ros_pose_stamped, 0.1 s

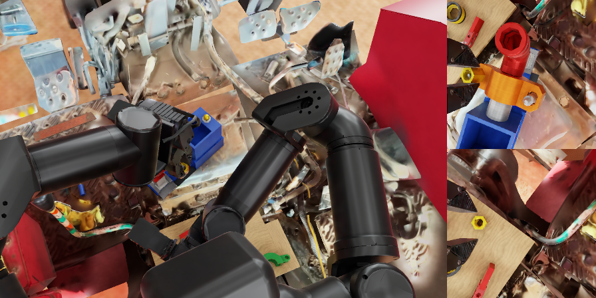R 234 38 131, 23 17 -96, 60 -80 0, 36. L 424 -61 227, 0 -9 -100, 66 -74 7, 22. Camera 7 4 1167, 41 -16 -90, -38 -93 0
right_pose: {position: {x: 0.2335, y: 0.0381, z: 0.1309}, orientation: {x: -0.939, y: -0.312, z: -0.135, w: 0.044}}
right_gripper: {position: 0.0359}
left_pose: {position: {x: 0.4243, y: -0.0606, z: 0.2272}, orientation: {x: 0.934, y: 0.355, z: -0.013, w: 0.041}}
left_gripper: {position: 0.0217}

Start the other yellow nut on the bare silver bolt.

right_pose: {position: {x: 0.2303, y: 0.0415, z: 0.1299}, orientation: {x: -0.941, y: -0.312, z: -0.125, w: 0.043}}
right_gripper: {position: 0.0350}
left_pose: {position: {x: 0.4244, y: -0.0606, z: 0.2273}, orientation: {x: 0.934, y: 0.356, z: -0.013, w: 0.041}}
left_gripper: {position: 0.0000}
